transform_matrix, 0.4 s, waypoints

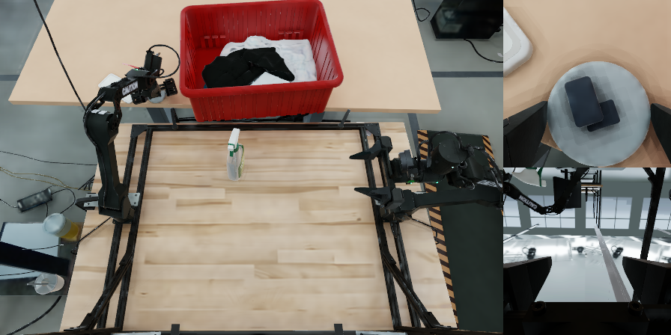R 2 -236 336, 0 100 -6, -100 0 -2, 80. L 502 408 13, 45 16 -88, 33 -95 -1, 73. Camera -297 25 1002, 43 -1 -90, -1 -100 0
right matrix: 0.020 -1.000 0.003 0.002 -0.055 0.002 0.998 -0.236 -0.998 -0.020 -0.055 0.336; gripper: 0.080
left matrix: 0.833 0.326 0.448 0.502 0.282 -0.945 0.164 0.408 0.477 -0.010 -0.879 0.013; gripper: 0.073

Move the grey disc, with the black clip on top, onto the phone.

left matrix: 0.833 0.326 0.447 0.503 0.282 -0.945 0.164 0.420 0.476 -0.010 -0.879 0.039; gripper: 0.032
